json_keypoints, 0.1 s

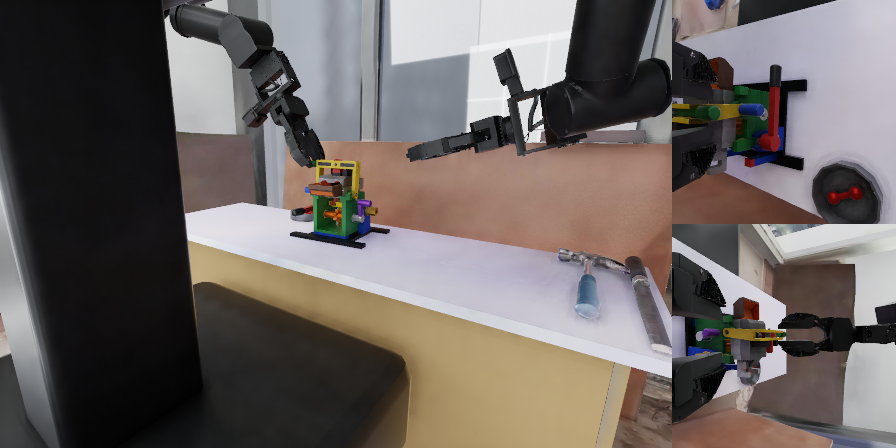R 305 -188 195, -7 96 -27, 100 7 -3, 35. L 285 59 170, 1 -50 -87, 100 8 -3, 28. Camera -368 -459 231, 80 55 -25, 57 -82 0
{"right": {"points": [313.6, -303.8, 227.4, 277.4, -190.4, 196.2, 332.1, -186.6, 194.5]}, "left": {"points": [283.5, 119.0, 274.1, 308.6, 61.0, 169.4, 261.0, 57.0, 171.1]}}

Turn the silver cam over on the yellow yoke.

{"right": {"points": [313.6, -303.7, 227.2, 276.8, -190.4, 196.0, 332.3, -186.5, 194.3]}, "left": {"points": [283.3, 116.6, 270.2, 308.8, 59.0, 165.2, 260.5, 54.9, 166.9]}}
